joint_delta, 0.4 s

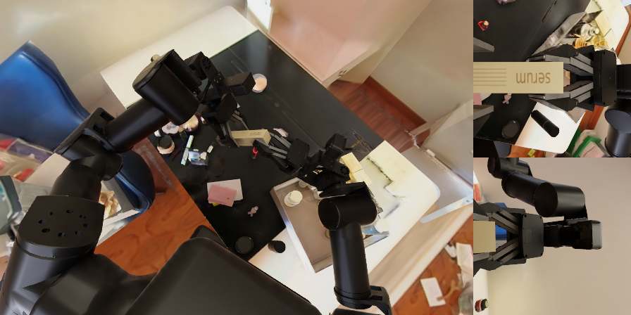R joints -24 -17 34 -96 -42 20 54, 412 105 335, -5 99 16, 97 9 -21, 32. L joints -32 44 -23 -121 -4 64 -98, 399 167 304, -10 -66 -75, -97 -9 21, 58. Camera 164 31 862, 30 18 -94, 52 -85 0

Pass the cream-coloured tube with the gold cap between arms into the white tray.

R518443483461480507500468 L499600545517578487539501
